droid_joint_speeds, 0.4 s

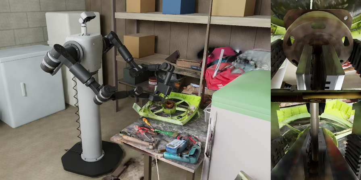R joints -44 96 17 -60 3 16 40, 580 183 171, 59 75 -31, 79 -61 1, 7. L joints -131 -96 123 -65 -41 104 -91, 574 175 153, -24 -32 -92, 79 -61 0, 70. Camera 1031 -1677 936, -32 88 -34, 94 34 0

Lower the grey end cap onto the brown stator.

[0.01, 0.00, -0.01, 0.00, -0.02, 0.00, 0.01, 0.66, 0.01, 0.00, 0.00, 0.00, 0.00, 0.00, 0.00, 0.63]
